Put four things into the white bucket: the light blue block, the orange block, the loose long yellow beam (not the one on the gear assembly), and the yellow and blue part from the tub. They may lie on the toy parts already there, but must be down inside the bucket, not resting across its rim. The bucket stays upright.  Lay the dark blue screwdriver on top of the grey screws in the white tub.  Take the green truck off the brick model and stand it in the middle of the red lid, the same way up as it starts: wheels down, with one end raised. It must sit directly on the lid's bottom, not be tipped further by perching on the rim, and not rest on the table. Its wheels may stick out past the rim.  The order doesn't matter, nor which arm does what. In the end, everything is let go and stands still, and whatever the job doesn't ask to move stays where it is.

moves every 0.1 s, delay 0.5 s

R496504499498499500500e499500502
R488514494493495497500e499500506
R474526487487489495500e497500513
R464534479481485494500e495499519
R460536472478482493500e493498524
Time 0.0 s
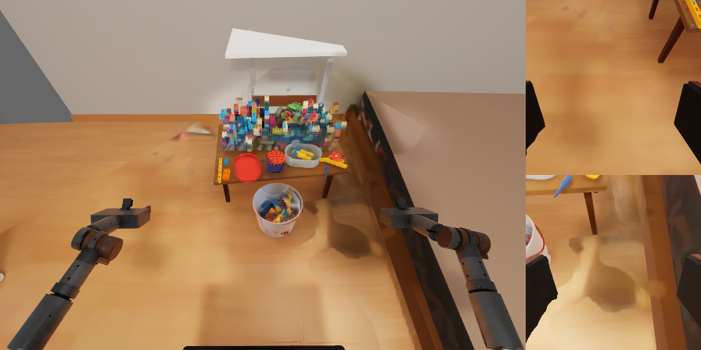C549 R618698378500567574600499500072e621651246 L387696377498567574600501502072e384651245 E500548

R460533467476479492500e492497526
R464529461475478491500e492496528
R472520460476478491500e492495527
R481512461478480491500e493495525
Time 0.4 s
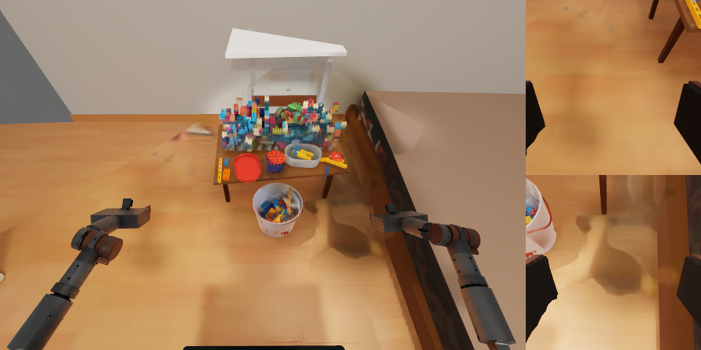C549 R612705374497575566599496509072e620651248 L387696377498567574600501502072e384651245 E500548

R489505468482483492500e495495521
R495501475487487493500e496496515
R500499486492493495500e498498509
R503499496497497498500e501499504
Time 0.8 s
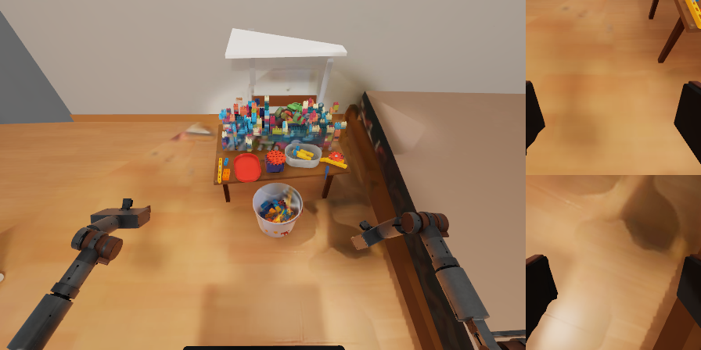C549 R592721356491596527589495545072e615650260 L387696377498567574600501502072e384651245 E500548

R504499500
R504499500
R504499500
R505500500
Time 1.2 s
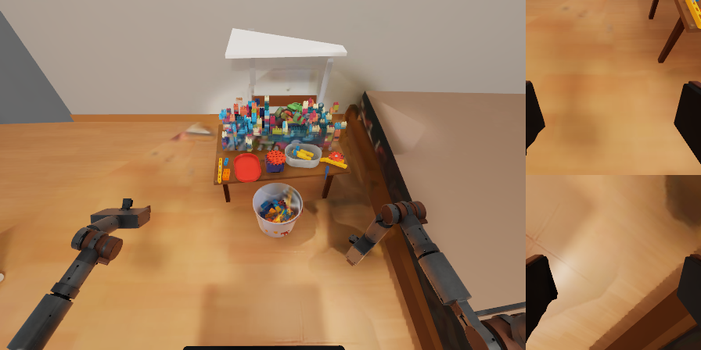C549 R586724343498600501576500565072e612648268 L387696377498567574600501502072e384651245 E500548

R505500500
R505500500
R504500500
R504500500
R503500500
R503500500
R503500499
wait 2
B505499506
B510498512
B515497516
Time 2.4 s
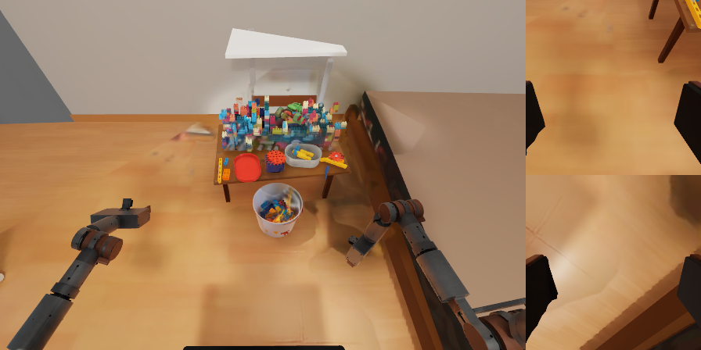C549 R587724343499600500575501566072e612648269 L387696377498567574600501502072e384651245 E500548

B518495519
B520495520
B520494520
B520495521
B520495521
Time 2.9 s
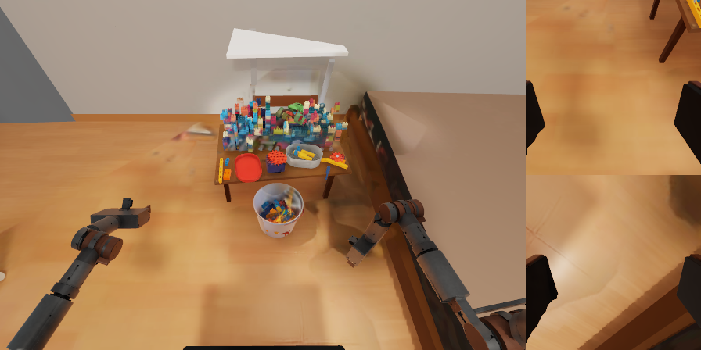C549 R589721342499600500575501566072e614645269 L389693377498567574600501502072e386648245 E500548

B520495521
B519495521
B519495521
B519494521
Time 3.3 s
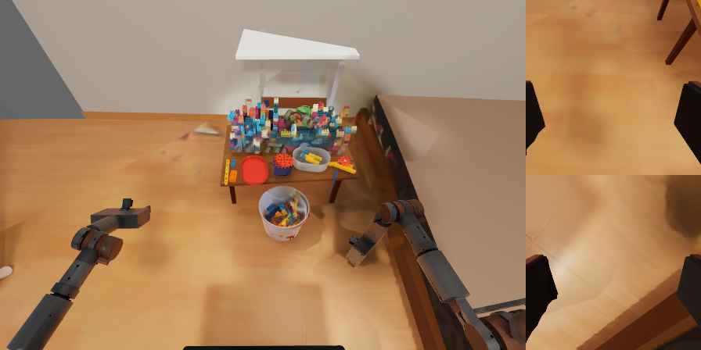C549 R584723345499600500574501567072e610647272 L384695378498567574600501502072e382650246 E500548

B520494521
B520494521
B520495521
B520495520
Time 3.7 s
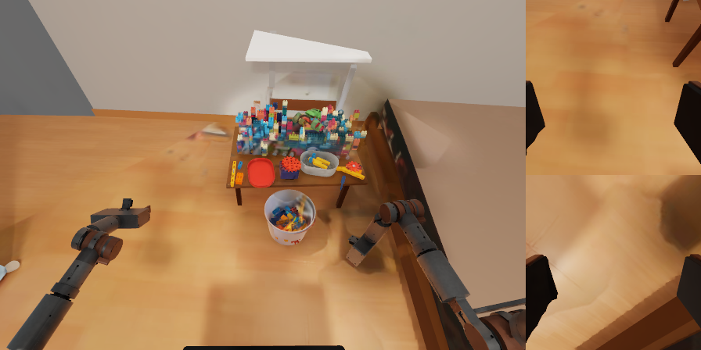C549 R583718345499600500575501566072e609642272 L383690379498567574600501502072e380645247 E500548

B520495520
B520495520
B520494521
B520494521
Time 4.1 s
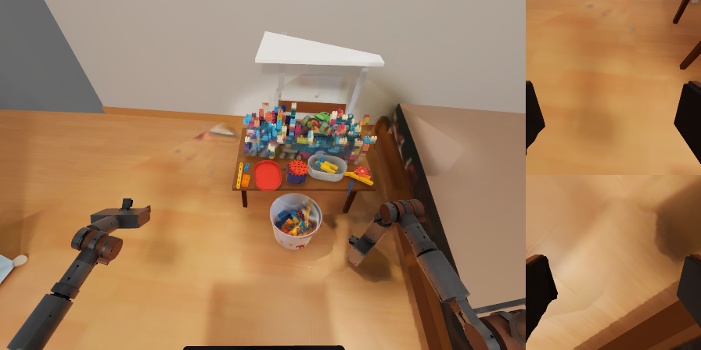C548 R584721345499600500575501566072e608645272 L383693381499567574600501501072e380648248 E500548

B519494521
B519494521
B519495521
B519495521
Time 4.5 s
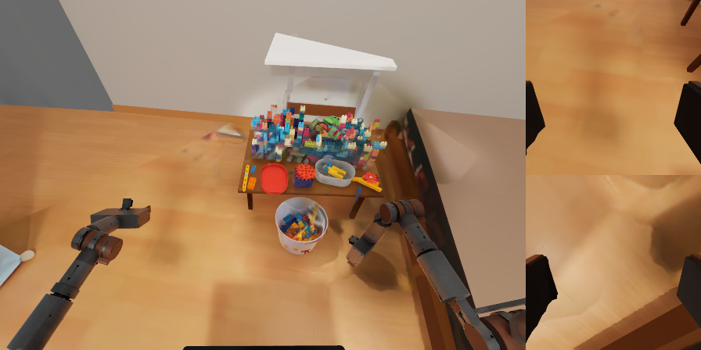C549 R585722347499600500575501566072e610646274 L385694382498567574600501502072e382649250 E500548

B520495521
B520495521
B520494520
B520494520
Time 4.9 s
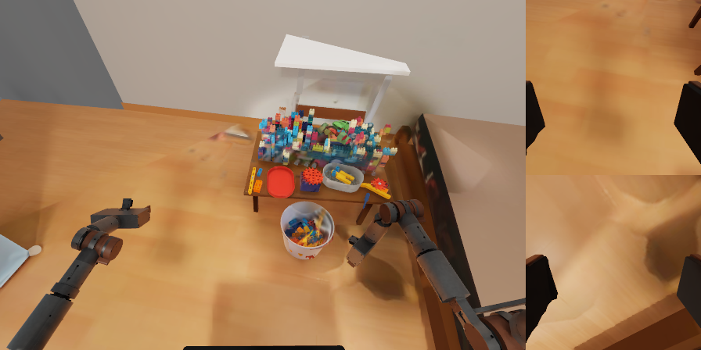C549 R586721343499600500574501567072e611645270 L385693376497567574600501503072e383648244 E500548

B519494520
B519494521
B519495521
B519495521
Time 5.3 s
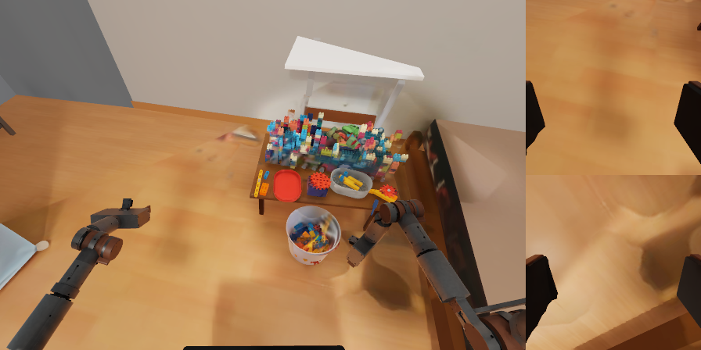C549 R587718348499600500574501567072e612642275 L386690381498567574600501502072e384645249 E500548

B520495521
B520495521
B520495521
B520495521
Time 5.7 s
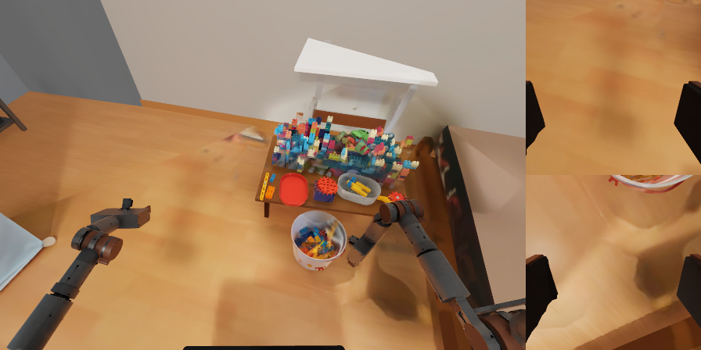C549 R586722346499600500575501566072e611647273 L386695380498567574600501502072e383650248 E500548

B520495521
B520496521
B520496521
B520496520
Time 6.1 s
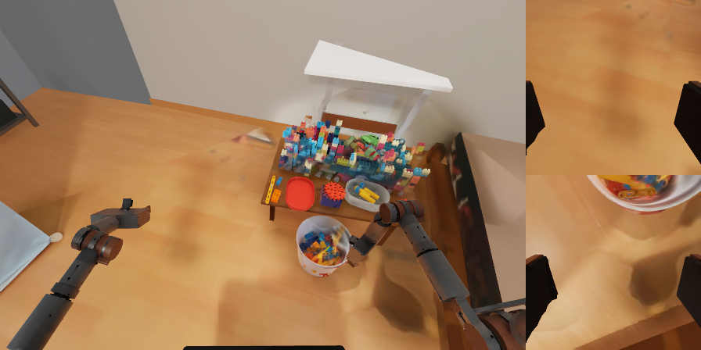C549 R585718348499600500575501566072e610642274 L385690383498567574600501501072e381645251 E500548

B520496520
B520496521
B520496521
B520496521
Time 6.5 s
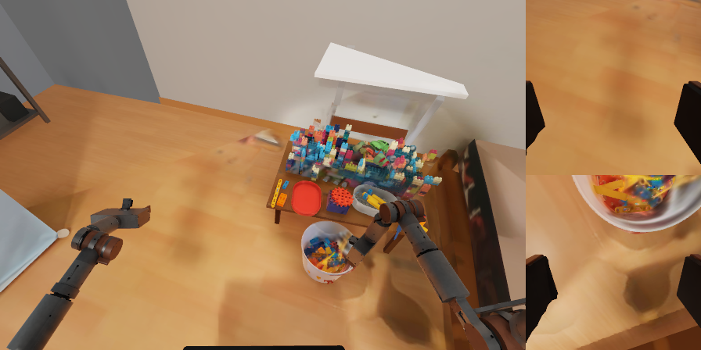C549 R586722344499600500574501567072e612646271 L385694377497567574600501503072e384649245 E500548

B520496521
B520496521
B520496521
B520496520
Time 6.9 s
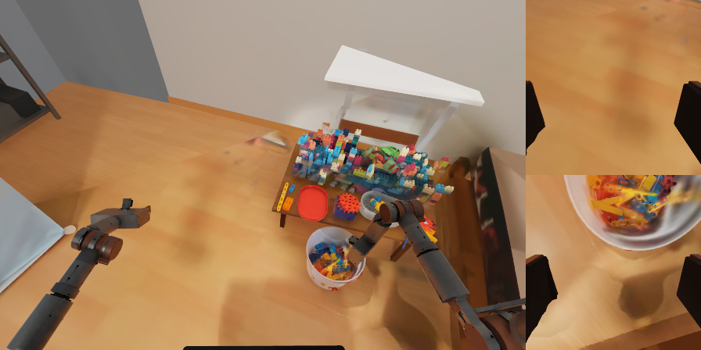C549 R581721344499600500575501567072e607645271 L381693378498567574600501502072e379648246 E500548

B520496520
B520496521
B520496521
B520495521
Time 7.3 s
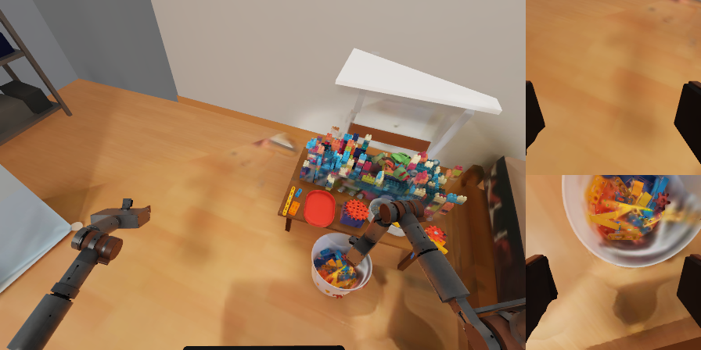C549 R586721343499600500575501566072e610645269 L386693379499567574600501501072e382648247 E500548

B520495521
B520495521
B520496521
B520496521
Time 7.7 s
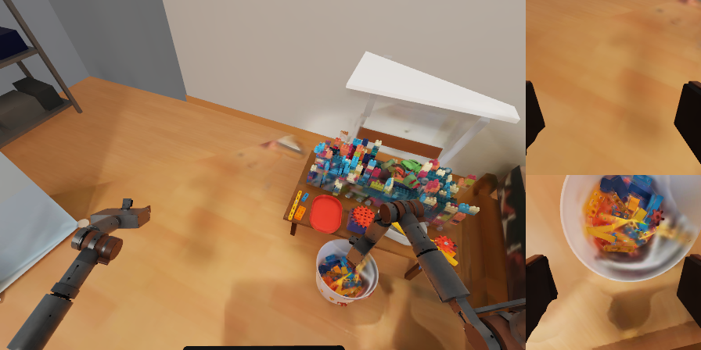C549 R584719342499600500575501566072e610643268 L384691376498567574600501502072e381646244 E500548

B520496521
B520496521
B520496520
B520496520
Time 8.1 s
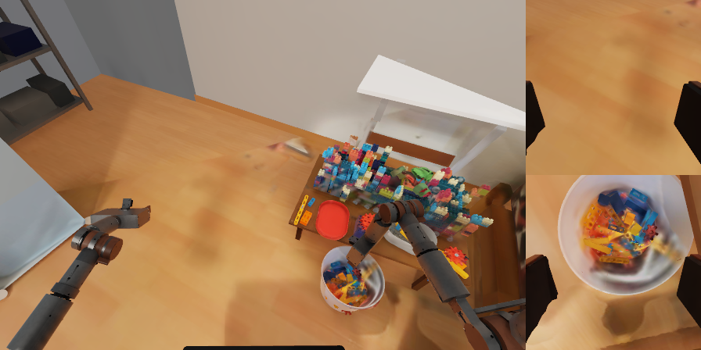C549 R583718346499600500574501567072e608642273 L382690379498567574600501502072e380645247 E500548

B520495521
B520495521
B520495521
B520495521
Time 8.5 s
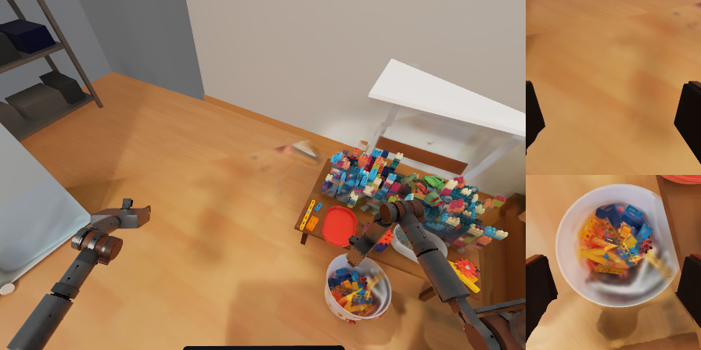C549 R584722344499600500575501566072e609646270 L384694380499567574600501501072e380649248 E500548

B520496521
B520496521
B520496520
B520495520
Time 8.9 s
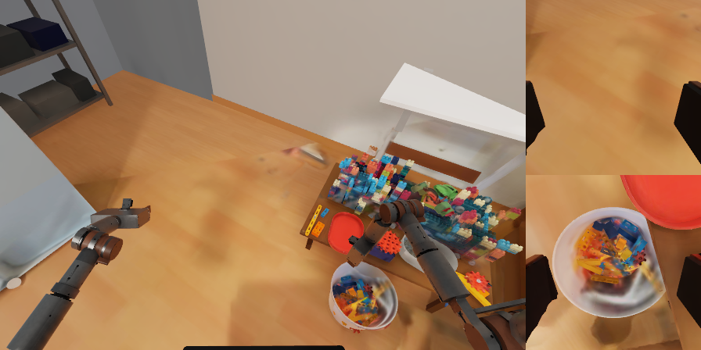C549 R584722346499600500574501567072e610646273 L383694379497567574600501503072e381649247 E500548

B520495521
B520495521
B520495521
B520496521
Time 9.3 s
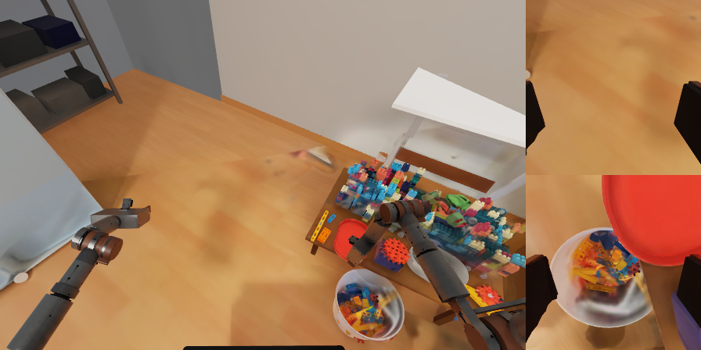C549 R586720349499600500575501566072e612645276 L386693383498567574600501502072e383648251 E500548

B520496521
B520496521
B520495521
B520495521
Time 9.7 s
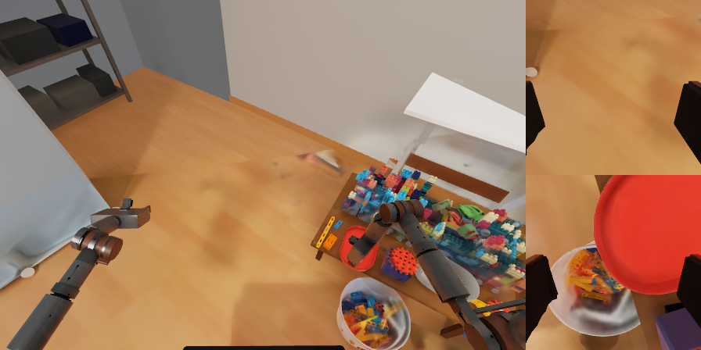C549 R584721349499600500575501566072e609646276 L384694384498567574600501501072e380649252 E500548

B520495520
B520495520
B520495521
B520495521
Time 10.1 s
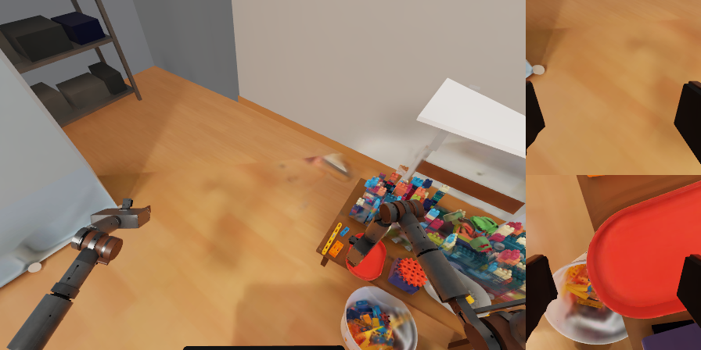C548 R586721345499600500575501566072e611645272 L385693380498567574600501502072e383648248 E500548

B520495521
B515496515
B510498510
B506499505
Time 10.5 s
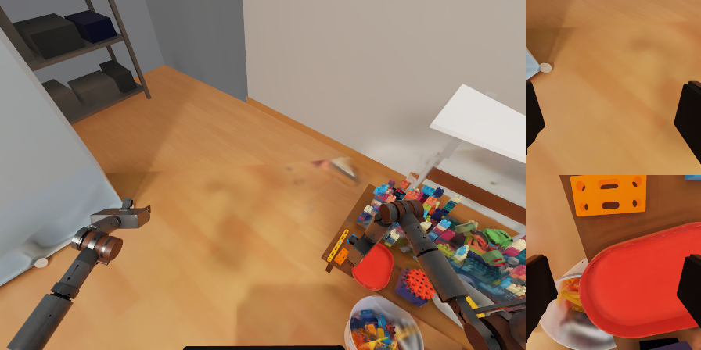C549 R585722346499600500574501567072e611646272 L385694378498567574600501502072e383649246 E500548

hold
hold
hold
hold
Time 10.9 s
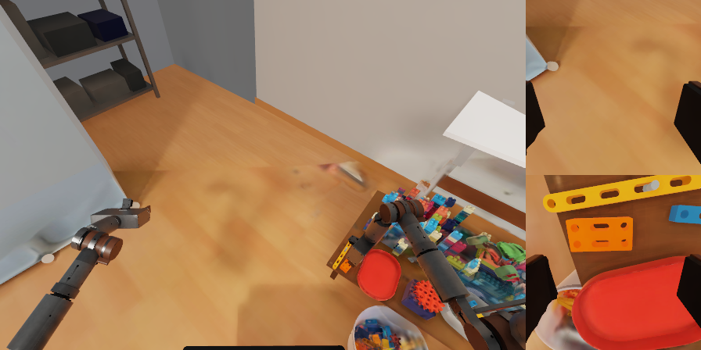C549 R585722343499600500575501567072e610646270 L384694377498567574600501502072e382649245 E500548

R498505500
R496511499
R496512497
R496512497500499500500
R496513498
R496513497500499500500
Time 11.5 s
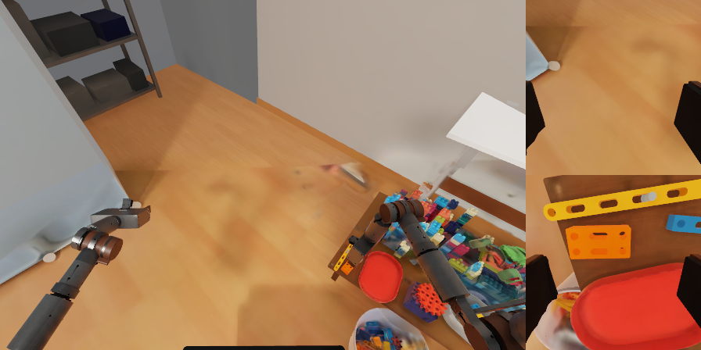C549 R585722343499600500575501566072e610646269 L385694377498567574600501502072e382649245 E500548

R496512498
R497513498
R498513499
R499513499
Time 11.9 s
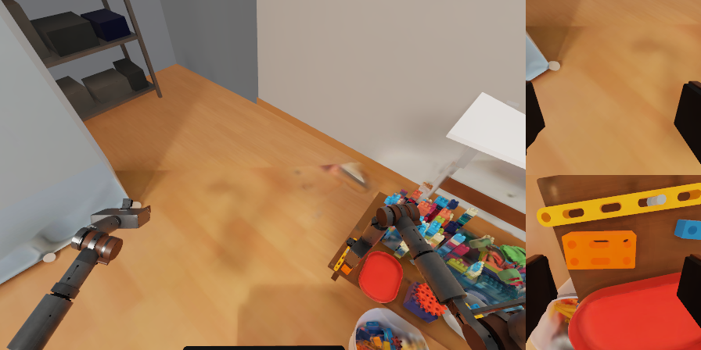C549 R584726343499600501575500567072e609646269 L385694377498567574600501502072e382649245 E500548

R500513500
R500513500
R500507500500499500467
R500502499500499500467
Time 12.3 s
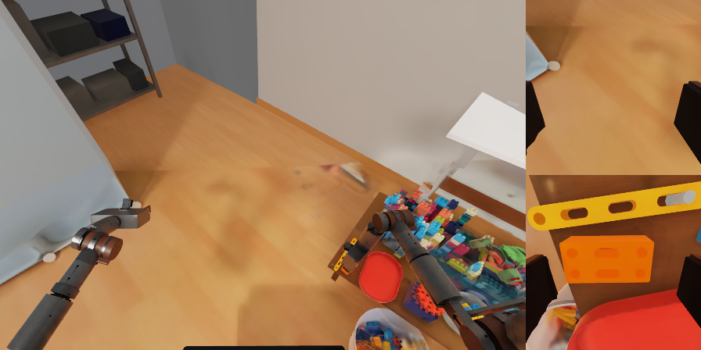C549 R583732341499600500574500567072e608646269 L385694377498567574600501502072e382649245 E500548

R500501500500500500479
R500500500500500500479
R500500500500500500479
R501487497500501500490
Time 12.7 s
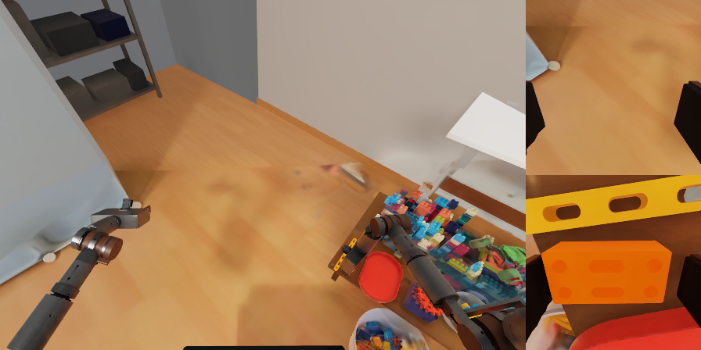C549 R582737341499600500574500567067e607646269 L385694377498567574600501502072e382649245 E500548

R502474494500502500490
R508471481500509500490
R515472467500515500490
R517473460500517500490
R517473460500517500490
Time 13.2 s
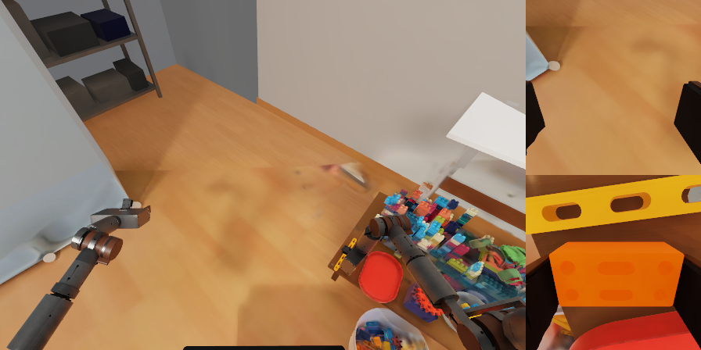C549 R582737341500600500574500568061e607646268 L385694377498567574600501502072e382649245 E500548

R514478466500514500490
R512482472500512500490
R506490484500506500490
R502498495
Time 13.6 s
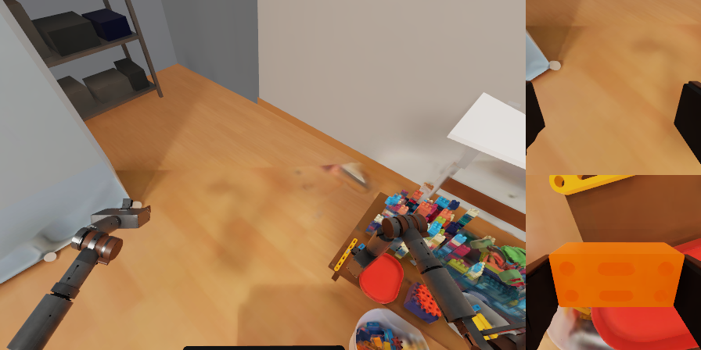C549 R586724332499600500584500555061e610648258 L385694377498567574600501502072e382649245 E500548

hold
hold
hold
R502506495500501500490e502500495
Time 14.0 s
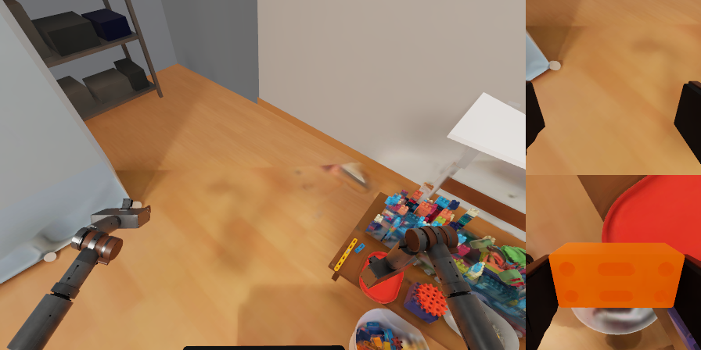C549 R592715319500600500593500538061e613649245 L385694377498567574600501502072e382649245 E500548

R508520481500504500490e507499480
R515535462499507500490e514496462
R522545444499510500490e519492448
R527548432499511500490e522487440
R530544426498511500490e522482440
R529535428498511500490e520479446
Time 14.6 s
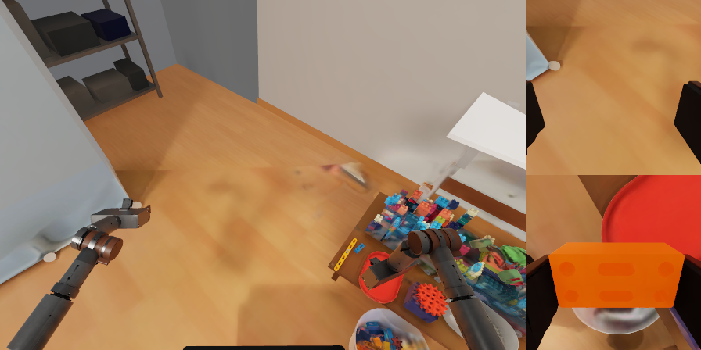C549 R593716318499600502593500536061e614649241 L384694377498567574600501502072e382649245 E500548

R525525440499509499490e516480457
R516514460499506499490e510487474
R507505483e504495490
R502501496
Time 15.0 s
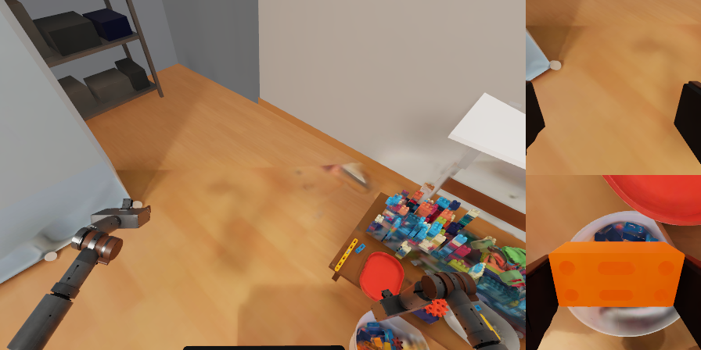C549 R600732299499600502597501524061e620646223 L385694377498567574600501502072e382649245 E500548

hold
hold
hold
R500503501e500501502
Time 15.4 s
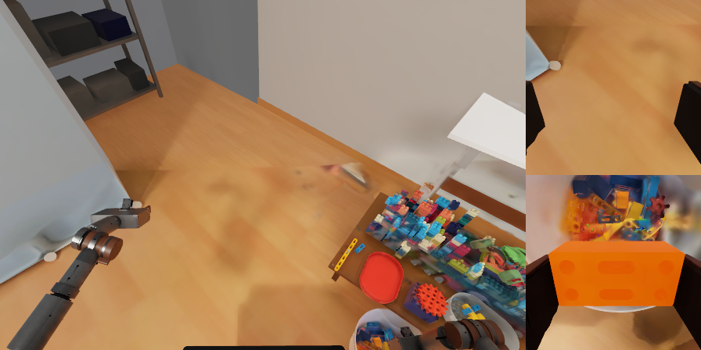C549 R610744274500600500599500510061e627639206 L385694377498567574600501502072e382649245 E500548

R500511502e498503505
R501521503500500501490e496505509
R502529503e494507513
R502536502500501501490e492509516
R501541501e491510519
R501543499e490510522
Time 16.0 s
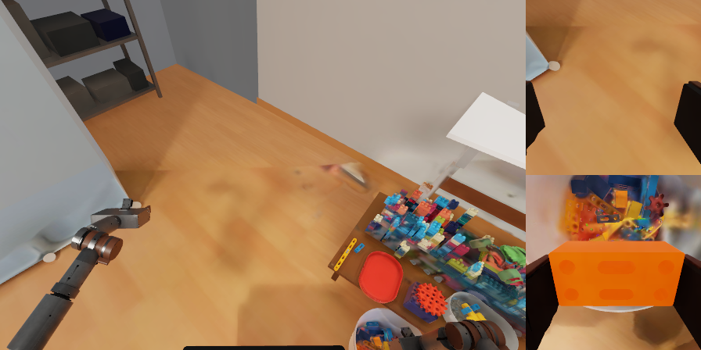C549 R611745274500600501600500510061e627639206 L385694377498567574600501502072e382649245 E500548

R500543497e489510523
R500542494e488509523
R499539491e488508524
R499535489e489507523
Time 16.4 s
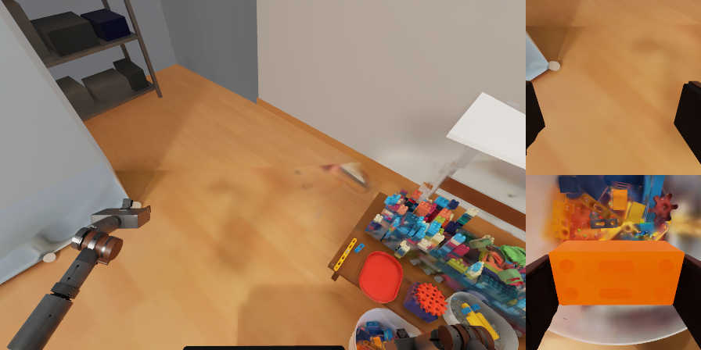C549 R612756275499600501600501509061e625641210 L385694377498567574600501502072e382649245 E500548

R499530488499500499490e490506522
R499525489e491505520
R499519490500499498490e492504516
R499513492e494502512
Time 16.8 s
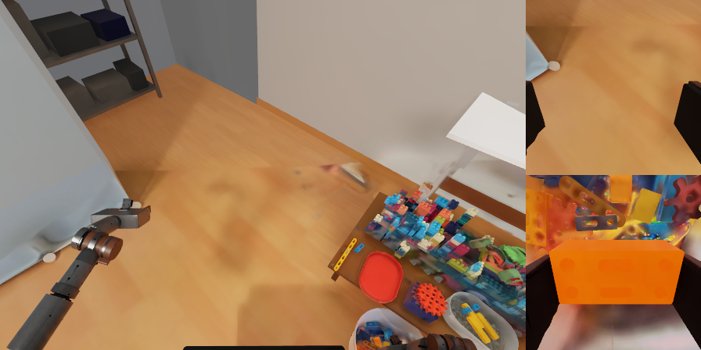C549 R613776273499600501600501509061e620645220 L385694377498567574600501502072e382649245 E500548

R499507495e497501508
R500502498e499501504
R500501500
hold
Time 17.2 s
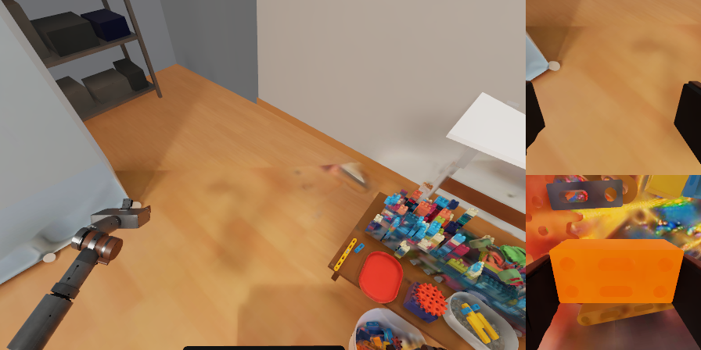C549 R613788268500600501600500510061e616648229 L385694377498567574600501502072e382649245 E500548

hold
hold
hold
R500500500499500500514
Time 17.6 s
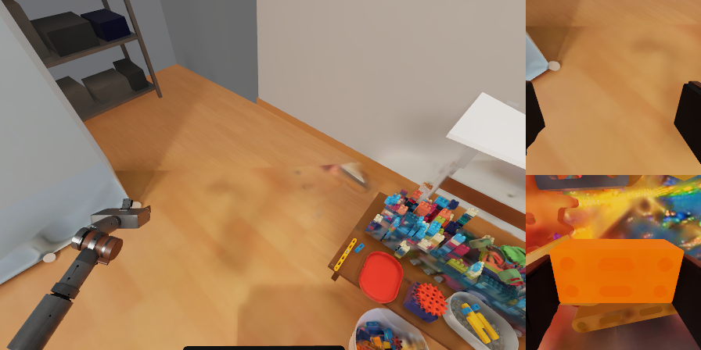C549 R613791266501600500599499510061e615648231 L385694377498567574600501502072e382649245 E500548

R500500500499500500512
R500500500500500500508
hold
hold
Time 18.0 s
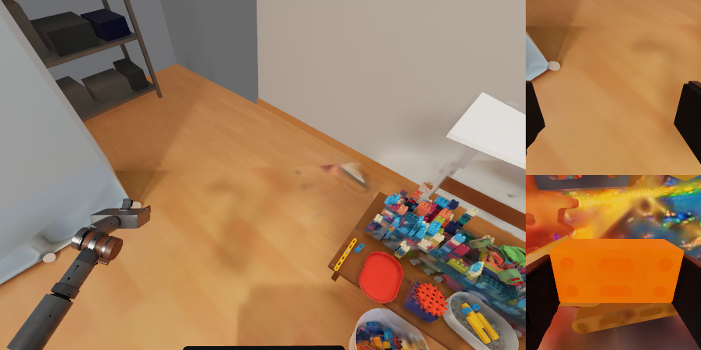C549 R613791266501600500599499510061e615648231 L385694377498567574600501502072e382649245 E500548

hold
R500484500
R500468500
R501456497500500499462
